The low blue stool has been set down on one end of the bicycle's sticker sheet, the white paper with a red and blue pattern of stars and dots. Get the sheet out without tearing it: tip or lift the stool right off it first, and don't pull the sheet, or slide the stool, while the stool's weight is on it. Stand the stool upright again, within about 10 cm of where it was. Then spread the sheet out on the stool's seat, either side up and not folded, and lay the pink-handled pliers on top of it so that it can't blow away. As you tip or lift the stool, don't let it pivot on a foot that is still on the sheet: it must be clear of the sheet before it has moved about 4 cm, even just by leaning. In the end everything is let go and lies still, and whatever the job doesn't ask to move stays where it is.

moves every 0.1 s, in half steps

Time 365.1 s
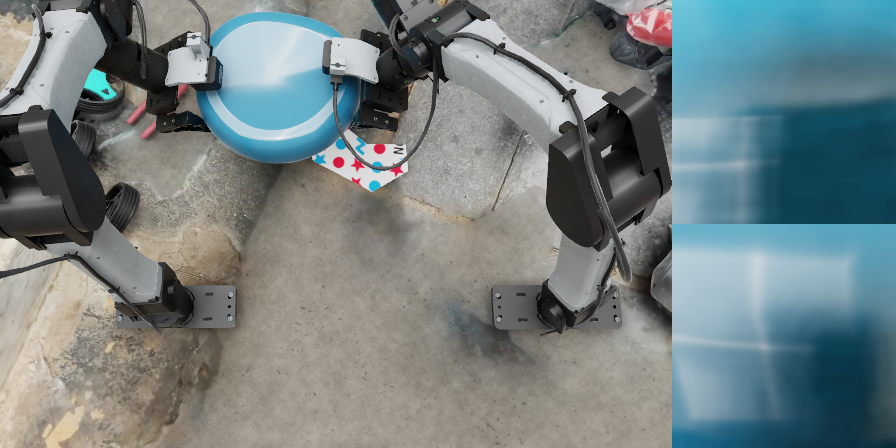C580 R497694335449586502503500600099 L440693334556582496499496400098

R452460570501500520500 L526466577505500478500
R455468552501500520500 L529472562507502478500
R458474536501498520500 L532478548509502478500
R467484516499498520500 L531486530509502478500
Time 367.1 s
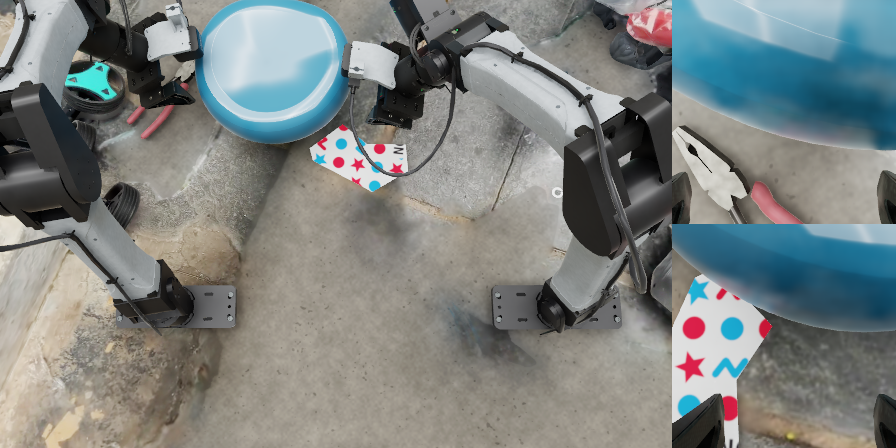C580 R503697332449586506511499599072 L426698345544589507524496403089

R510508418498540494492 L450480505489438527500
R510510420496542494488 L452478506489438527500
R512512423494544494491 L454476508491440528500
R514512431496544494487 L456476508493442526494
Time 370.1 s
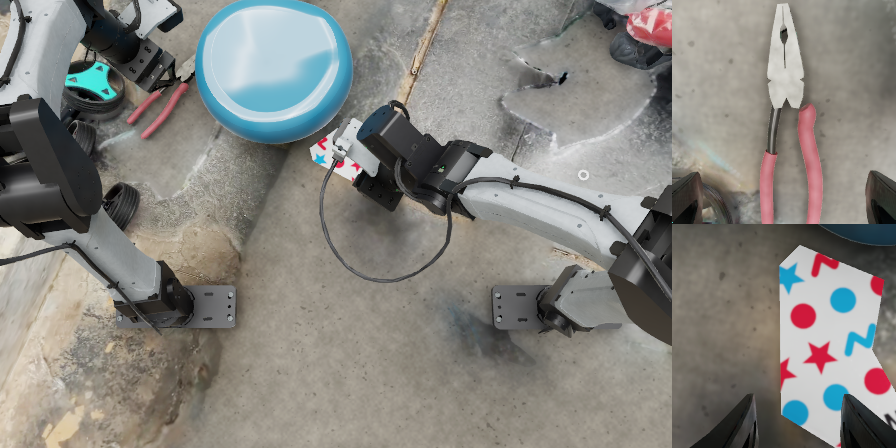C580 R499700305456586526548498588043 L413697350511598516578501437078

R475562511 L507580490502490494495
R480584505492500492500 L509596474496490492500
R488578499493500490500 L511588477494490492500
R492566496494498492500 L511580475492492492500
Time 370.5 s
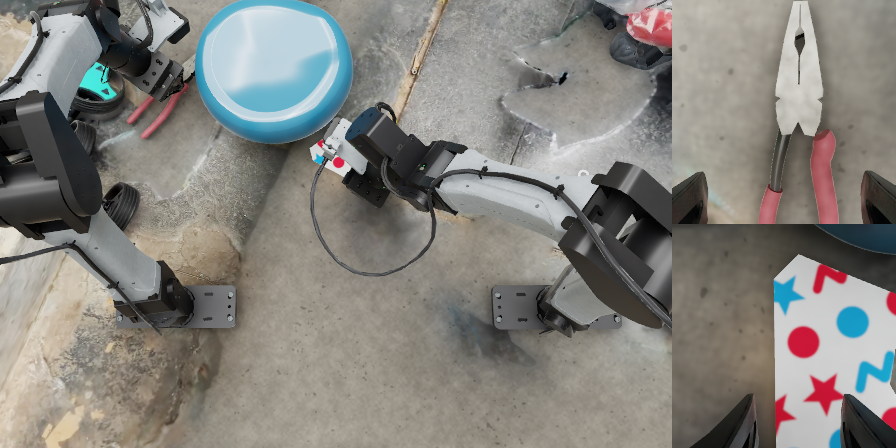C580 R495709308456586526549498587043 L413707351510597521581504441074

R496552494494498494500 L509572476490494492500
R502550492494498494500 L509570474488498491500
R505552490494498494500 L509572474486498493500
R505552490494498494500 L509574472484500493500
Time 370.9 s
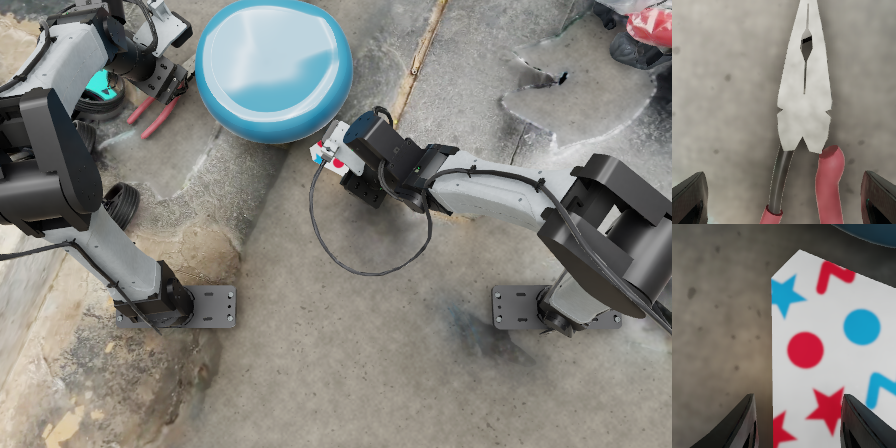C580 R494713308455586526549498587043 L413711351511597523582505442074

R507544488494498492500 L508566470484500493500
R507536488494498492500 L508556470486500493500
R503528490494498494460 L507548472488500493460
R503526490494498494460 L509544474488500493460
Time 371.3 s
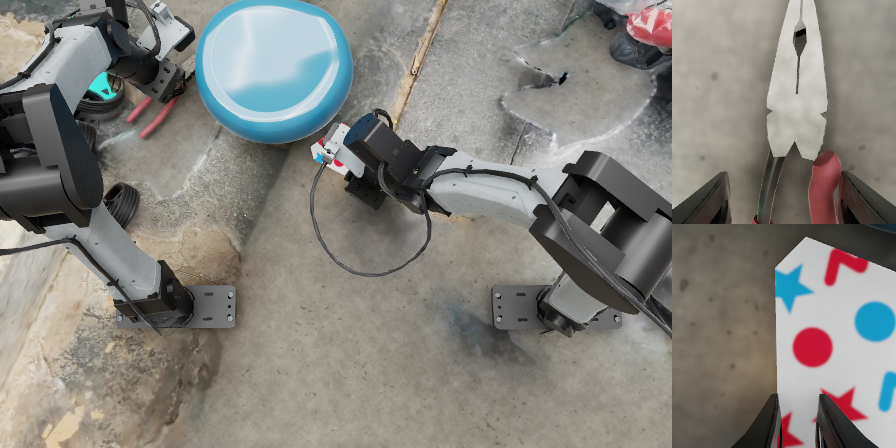C580 R495715308456586526549498587014 L414713351512597522582503442044

R503526490494498494480 L507544474488500495470
R503526490496498494492 L503542476488500497487
R502522492496498496492 L499542478488500499494
R502520492496498496492 L495538480490498501500
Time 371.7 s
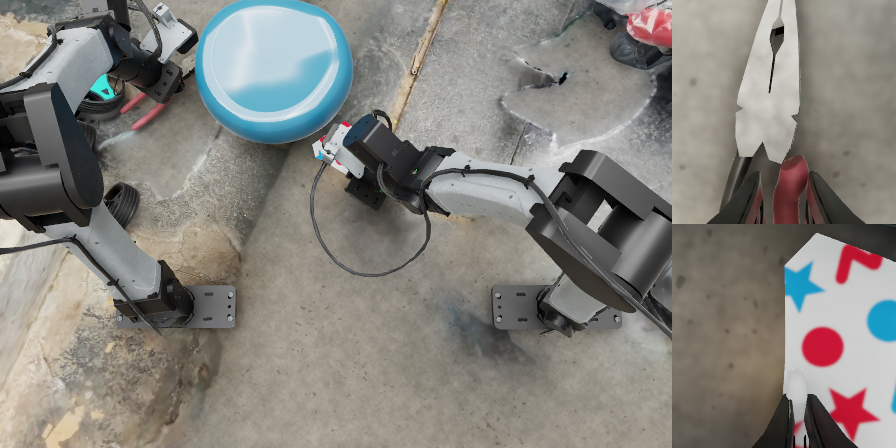C580 R495715308457586526549498587009 L416715349515597521581500442023

R502518492496498496492 L495534482490498503500
R500500500500500500492 L500500500500500500500
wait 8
R502496494498500498492 L500506498496500502500
R505490490496498496492 L500510498494500504500
R511466489 L498510498494500504490
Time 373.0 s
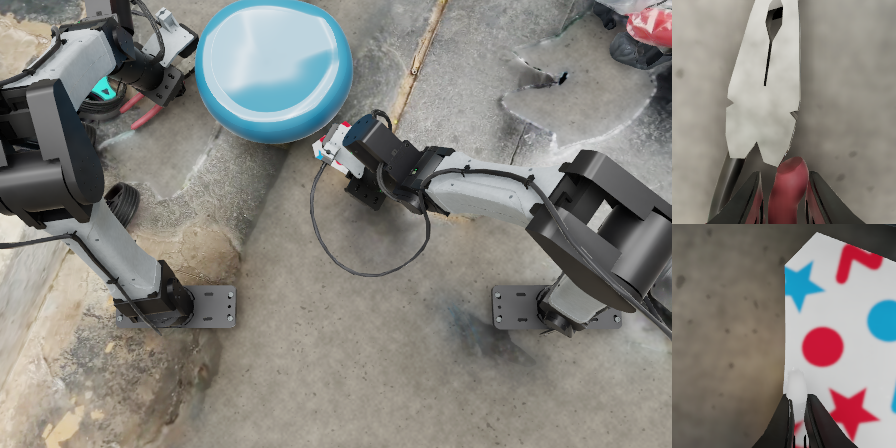C580 R495715308457586526549498587009 L415717349515597520581499442023

R515442487 L496508500494498502490
R522420499498508504492 L498508498494498502482
R519400517499518514492 L498508498494498502484
R511396529501522520492 L498510498494500502485
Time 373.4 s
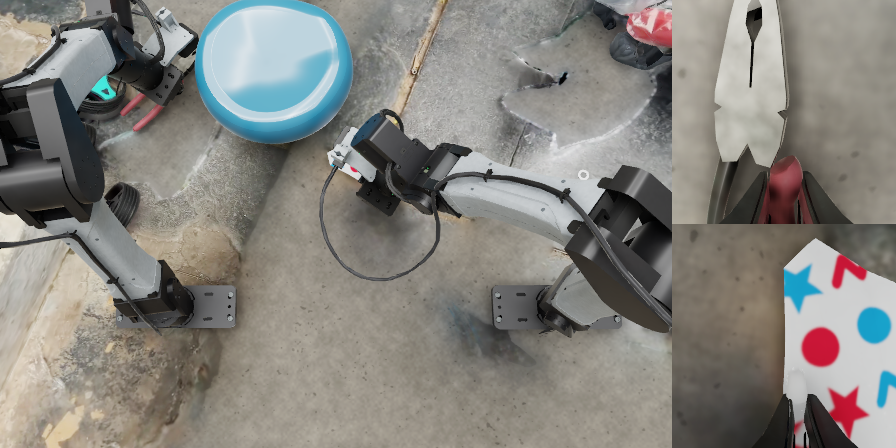C580 R502709304463590522552500586009 L415717349514597519581499442016

R512390539501528524492 L498508498496500502485
R516388543501530524492 L498508498
R518386541499532524492 L498508498
R514384549499534526492 L498504498
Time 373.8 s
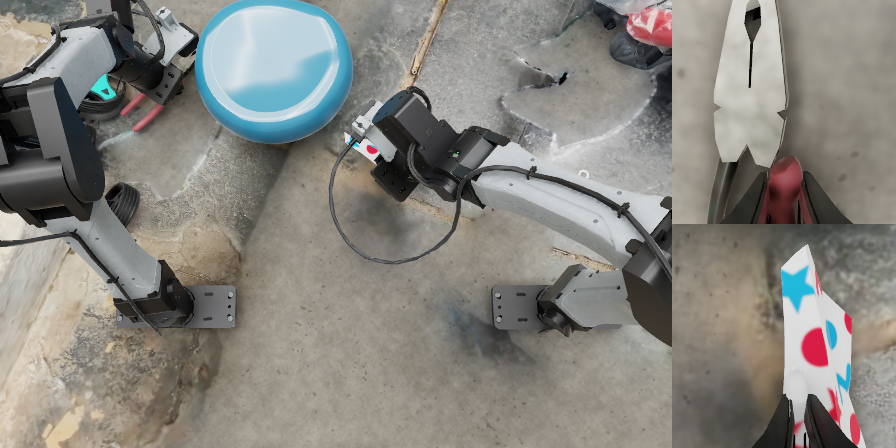C580 R508698309463589526565505576009 L415717349514597518581499442016

R511384555497536528492 L498498498
R507396552499532526492 L498496498
R499400560499530526492 L496490498
R495404566497530524492 L496482500
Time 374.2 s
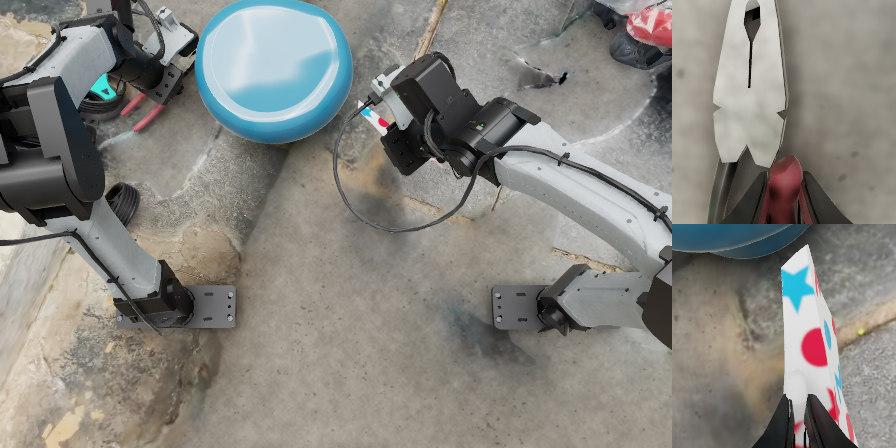C580 R511687317462588530577512563009 L415717349514597518581499442016

R493412566499526522492 L496480502
R484430571497524520492 L496474502
R482446575493524518492 L496468506
R480450581493524518492 L495462510
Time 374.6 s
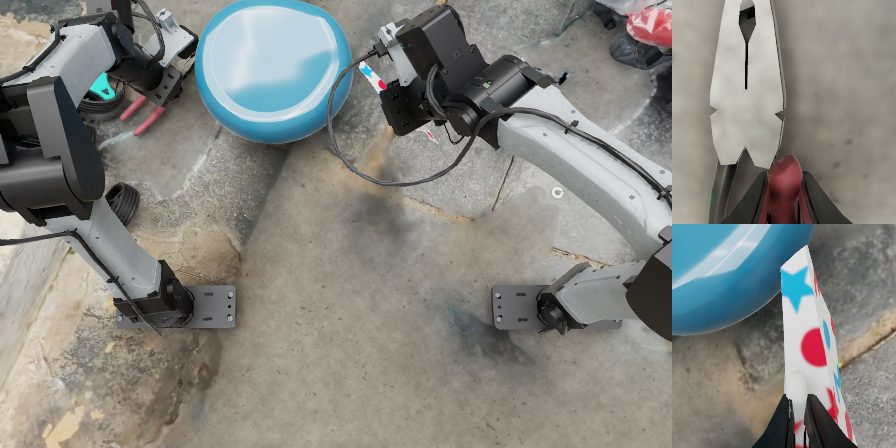C580 R509680326461586533583517553009 L415717347514598515582497442016

R478448585495526518492 L495456514506500500490
R476446585495524518492 L495452518510500501490
R476448583495524518492 L497448524512500501490
R483456563497518516492 L497448526514500499490
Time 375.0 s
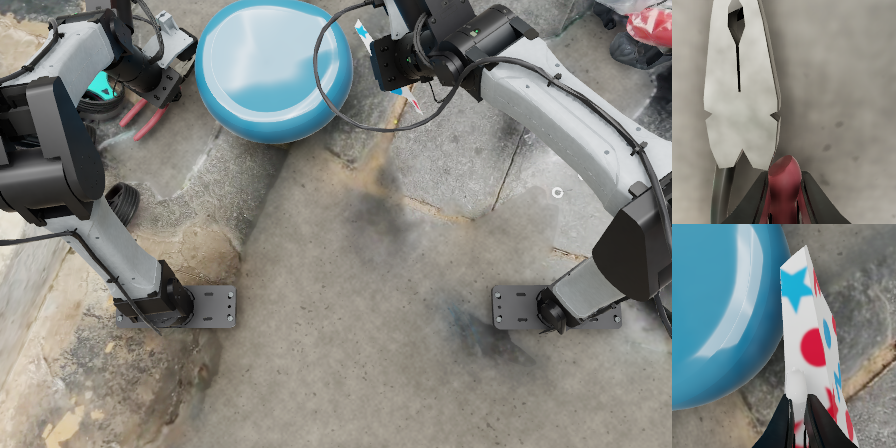C580 R506675341461585536589524540009 L415716345513599510582495443015

R485460553497516514492 L497446528516500499490
R488460547497514512492 L498446530516502499490
R485460549499514512492 L498444530516502499490
R490464544499512512492 L498442532518502499490
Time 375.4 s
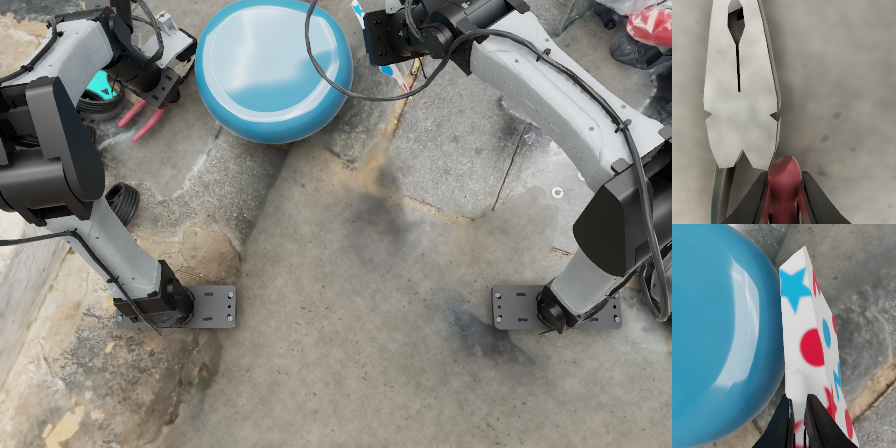C580 R503673347461585537591527533009 L414715344512599508582495443015

R494466536499510510492 L500442534520502497490
R496468532501508510492 L500442534520502497490
R494468530502506508492 L500442534520502497490
R495468528502506508492 L500440534520502497490
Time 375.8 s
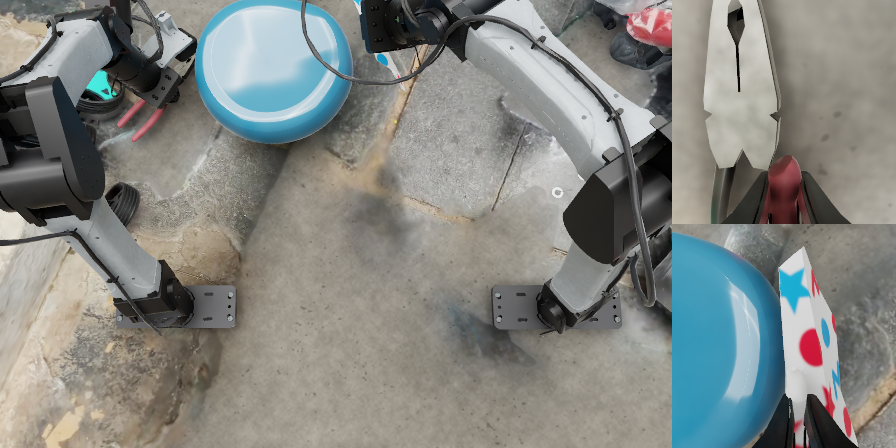C580 R502672351462585537591529529009 L414715344512599508582495443015

R495470528502506508492 L500440534520502497490
R499470528502506508492 L500438534520502497490
R501472524502506508492 L500440534520502497490
R501474518502504506492 L500440536520502497490
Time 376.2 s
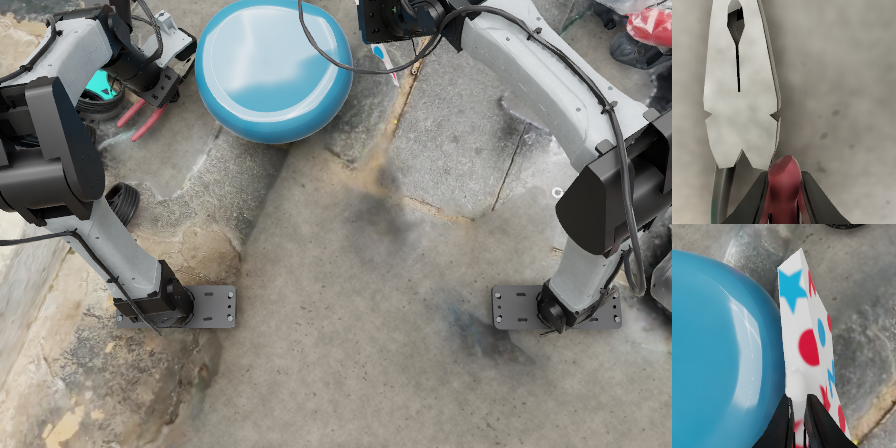C580 R502671353462584538592530527009 L414715344512599508582495443015

R501474514502502506492 L500442534520502497490
R501474512504502506492 L500442534520502497490
R501476512504500506492 L500448530520502497490
R501476512504500506492 L501454522516502497490
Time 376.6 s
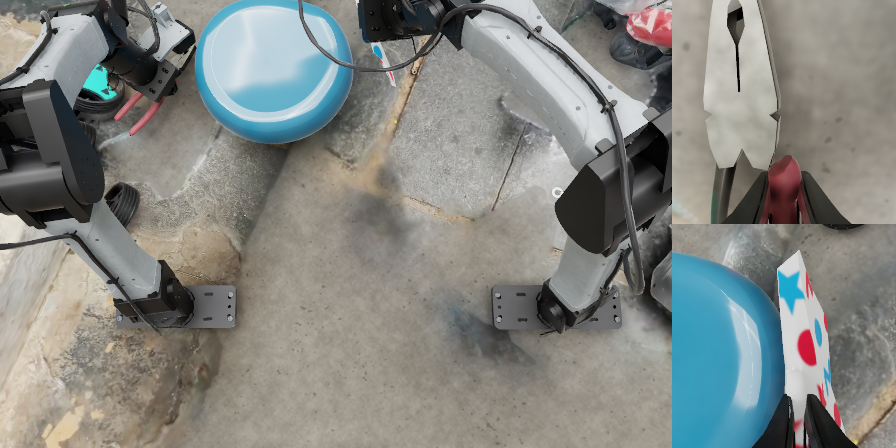C580 R502670354462584538592530526009 L414711347512598512582497443015

R499478510504500506492 L501466516512502497490
R498484506 L499482510506502498490
R498492500
R498494500 L500504498
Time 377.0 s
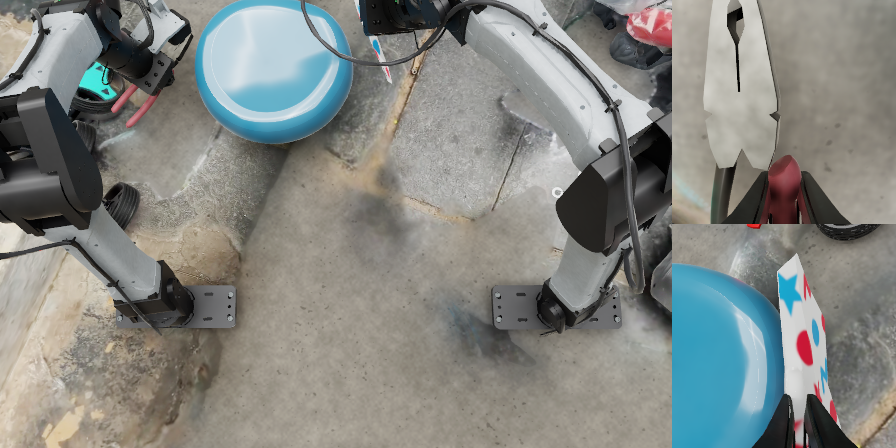C580 R502669355460583539591532526009 L414707349513598517581499442015

L500504498
L500504498
L500504498
L498504498
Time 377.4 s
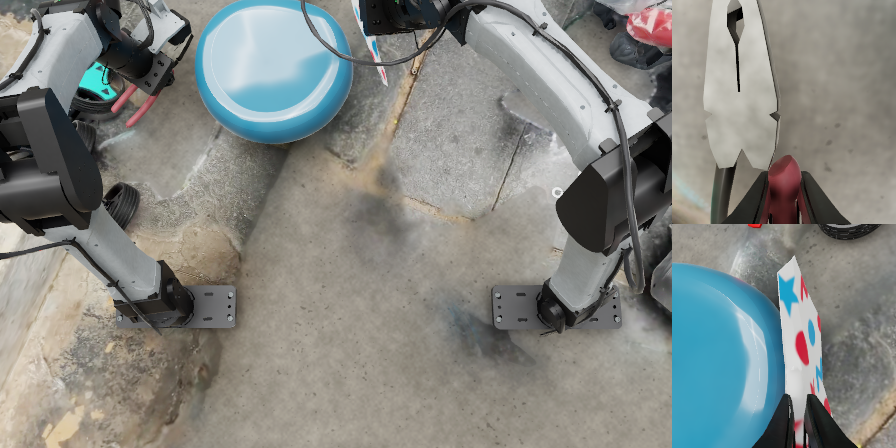C580 R502669355460583539591532526009 L414707349513598517581499442015

hold
hold
L500504498
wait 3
R472500493 L500494498500496500490
R443502483 L500484498500492500490
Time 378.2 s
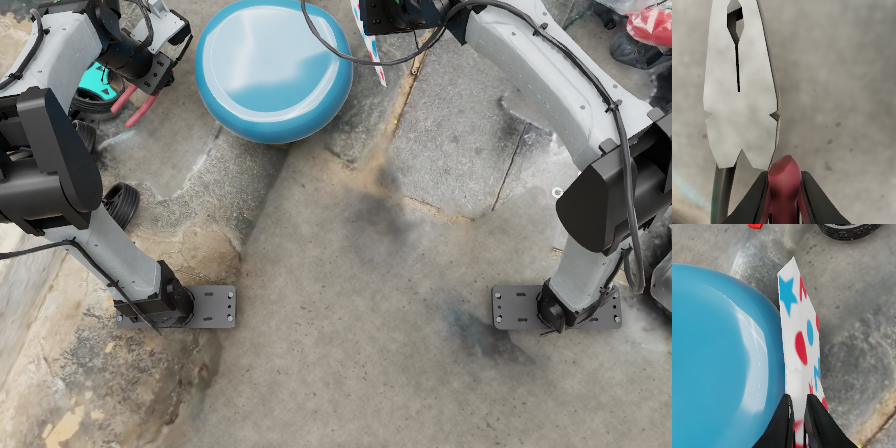C580 R501668355459582539591533526009 L414707349513598516581498442015

R435504483 L500478498500490500490
R421518476 L498468504502486500490
R421530480496504494492 L497458510504484502490
R435530487496506494492 L497456512506484502490
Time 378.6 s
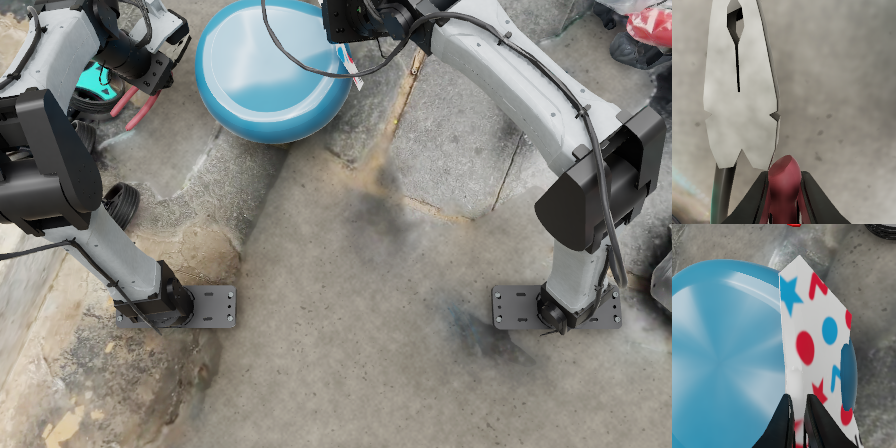C580 R489667352456581539589534529009 L414706348514598514583496445015

R435534483496508494492 L497454510508480502490
R433534481498508494492 L498452508506478504490
R443532485498508494492 L498458506504480504490
R439538481498506494492 L500456508506478504490
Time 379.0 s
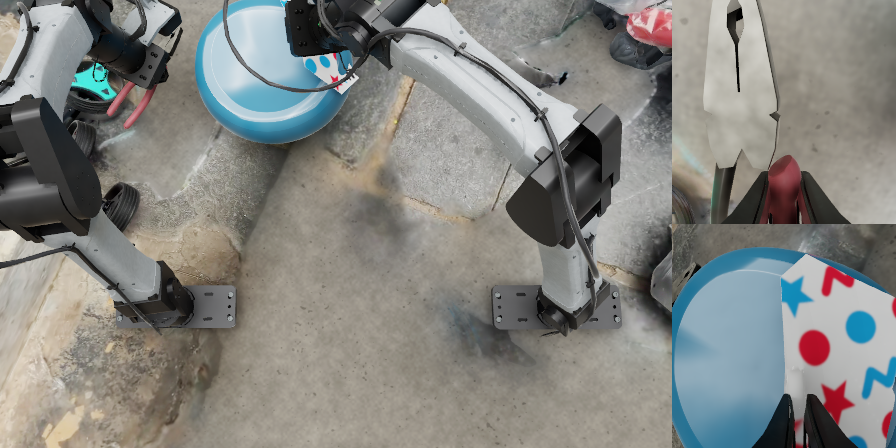C580 R476669348456581538589535529009 L414701348512598516588496453015

R435540481498506492492 L502454508504474504490
R451536485498506492492 L502460506504478504490
R445540483498506494492 L501456510506476504490
R443542483500508494492 L504452508506476504490
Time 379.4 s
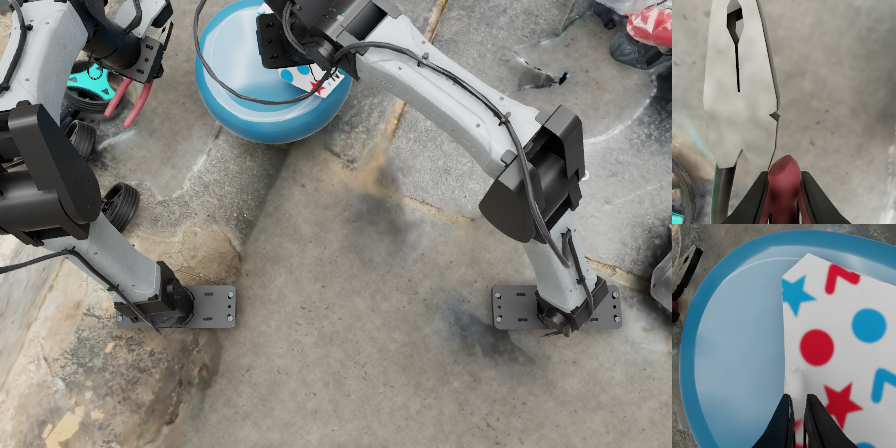C580 R467672346456582538589535528009 L413697348511598516593496463015

R435542483500508494492 L506448506504472504490
R433548477498506492492 L506444508506470506490
R443546481498506492492 L504444508506468506490
R457540488500506494492 L504444508506468506490
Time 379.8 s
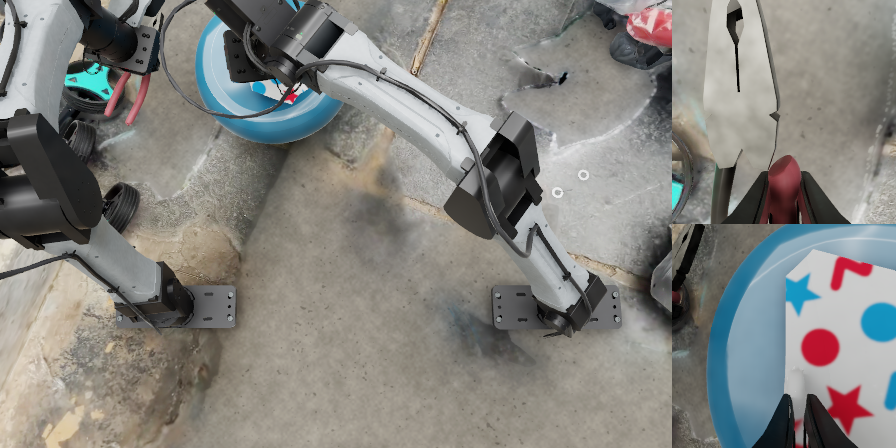C580 R457676343457582537590534528009 L414691348508598516596496473015

R476532495500506494492 L502444508506468506490
R492524498500506494492 L502444508506468506490
R498522498500506492526 L502444506506468506490
R500524498500504492526 L502446506506468506490
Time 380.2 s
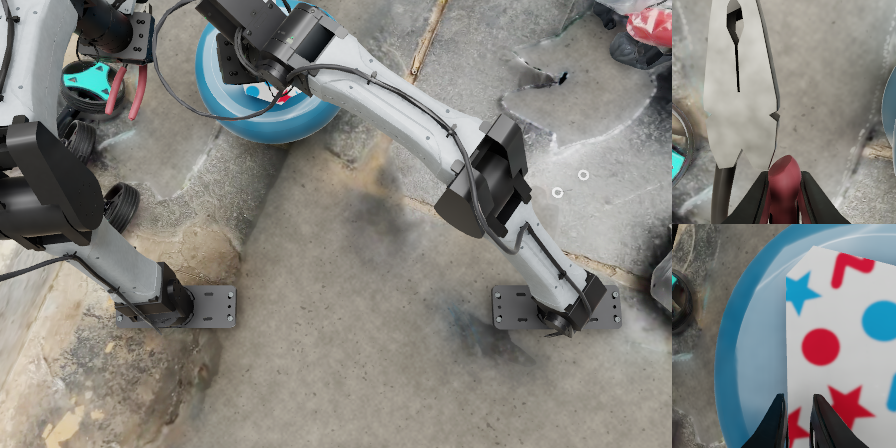C580 R454676342457582538590535527015 L414685348506599516599496487015

R498524498502504492519 L502446506506468506490
R498528496500502492500 L502446506506468506490
R502512496500502494500 L502446506506468506490
R508490498 L502448504506468506490
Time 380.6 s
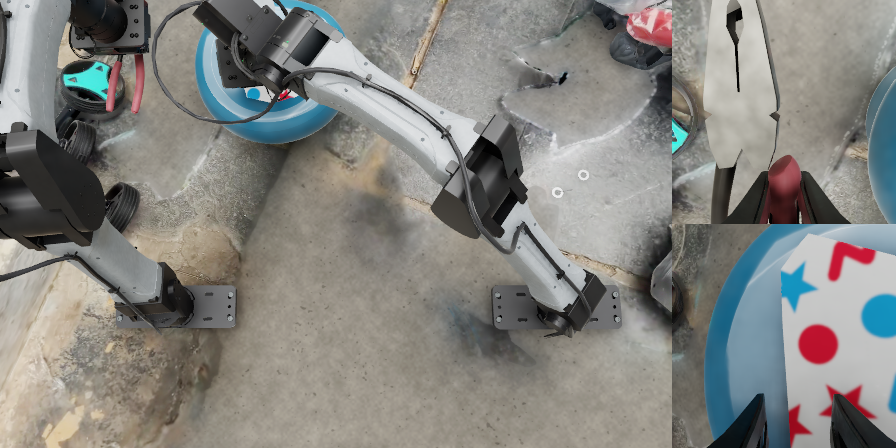C580 R454679342459583538591532526033 L415678348504599516600496501015

R526456507 L516456505504468508490
R537432516 L530462506504470508490
R557432517504500500500 L552474507504476508490
R575428520506498498500 L564486505502478506490
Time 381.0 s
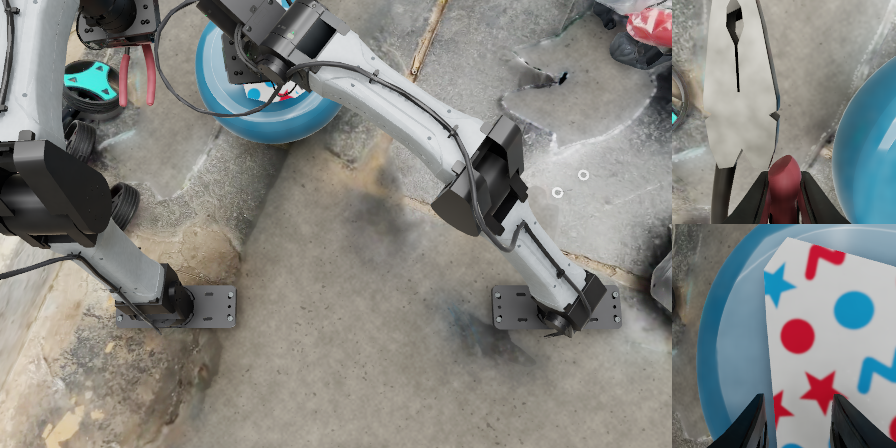C580 R459676342463585537592529525033 L421672348501598517599497513015

R571428514506496500500 L552494503502482506490
R580430506508494498500 L548496504502482506490
R586442496508490494500 L548498506502482508490
R592456497508490492500 L552498507502484508490
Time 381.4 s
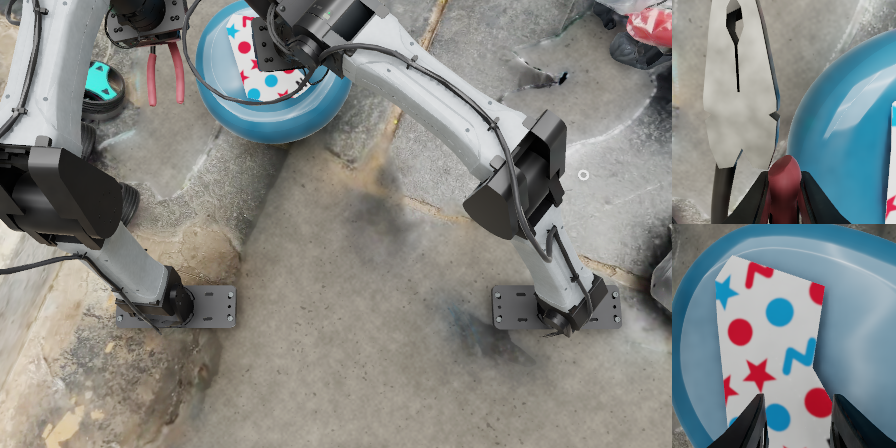C580 R469671344466586538593526525033 L430671348501598518598496518015

R596460499508490490500 L558504507500484508490
R598462499510490491500 L556512507498484508490
R598462499510488491500 L554516509497484510490
R600462499511488489500 L556518507495484510490
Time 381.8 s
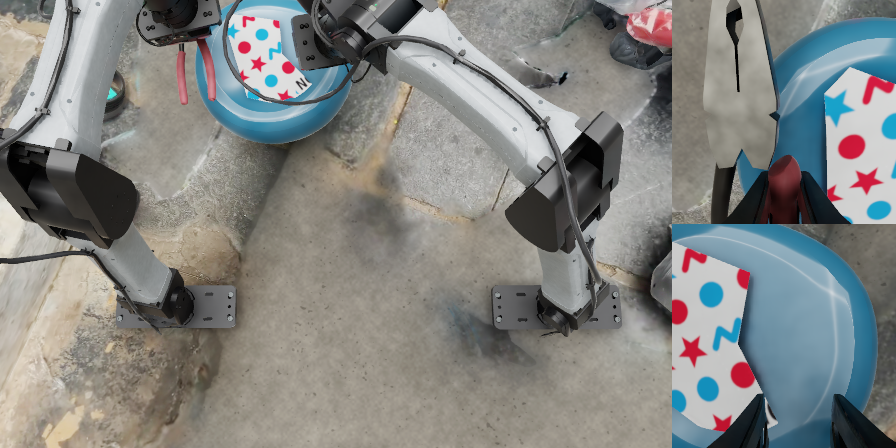C580 R484669344471587539594519529033 L441669348501598519598495521015

R600464499511488489500 L556516507495484510490
R598468499511490489500 L556516509497484510490
R600470497511490489500 L556516511499482510490
R600470497513490487500 L556516509499482512490
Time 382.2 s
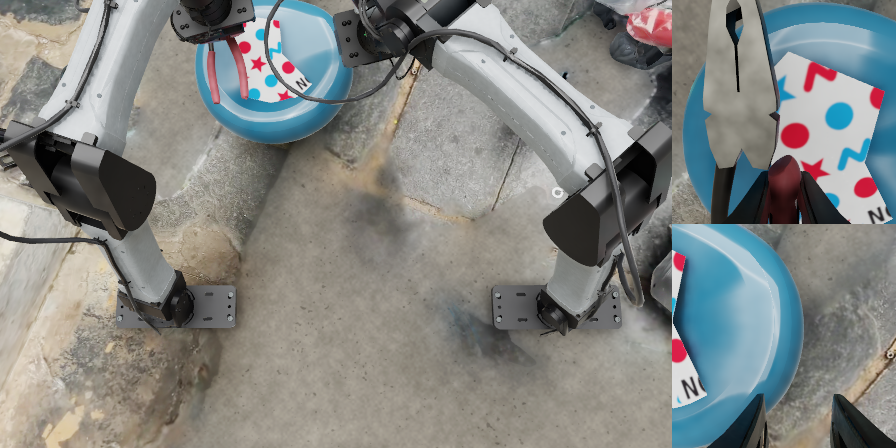C580 R500667345476589540594511532033 L453669348500598517597495526015

R594472497513490487500 L552516509499484512490
R570472498510490491500 L536518510499486512490
R560476497508490492500 L528518509499488512490
R556482495508492492500 L522518509499488512490
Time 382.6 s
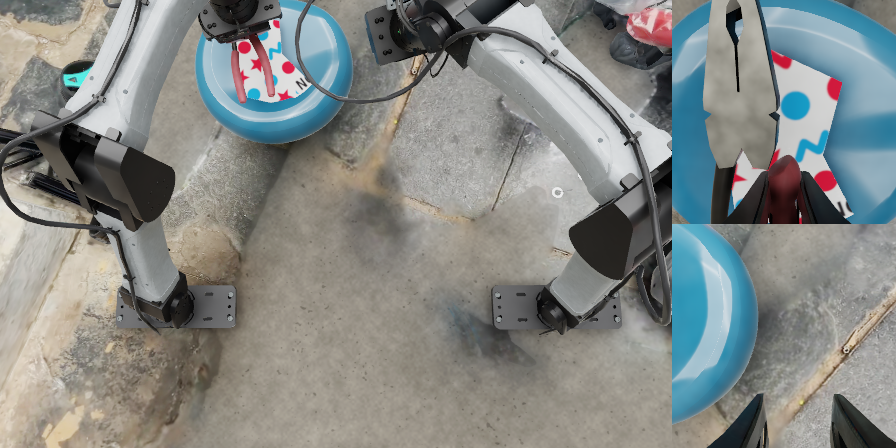C580 R510666345480588542593505535033 L460668348499599517595496530015

R556484493506494494500 L522518509501490512490
R550480493506494496500 L520520507501492512490
R542478494508494496500 L516520507499492512490
R536480492506494496500 L512520507499492512490
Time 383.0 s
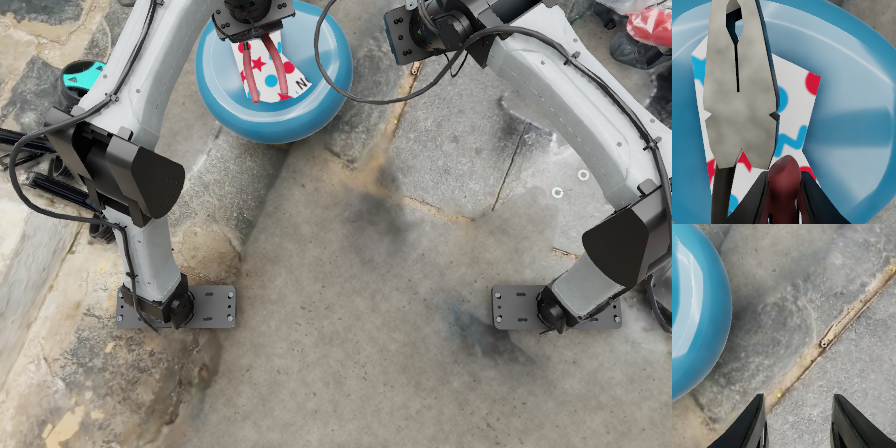C580 R516665345482589543593501537033 L464668348499599517595495532015

R532482492506496498500 L510520508499492512490
R534484492506496498500 L510520508499494512490
R536484492506496498500 L510520508499494512490
R534482492506496498500 L510520507499496512490
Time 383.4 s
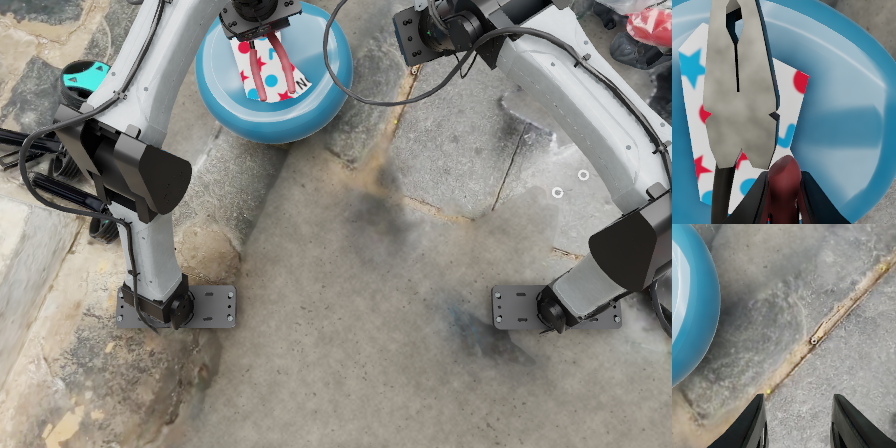C580 R519665345483589543592499538033 L466668349499599517594495533015

R526482493 L506522506499496512490
R520484493 L502522506499496512490
R516484491 L498520506499496514490
R516484491 L498520506501496514490
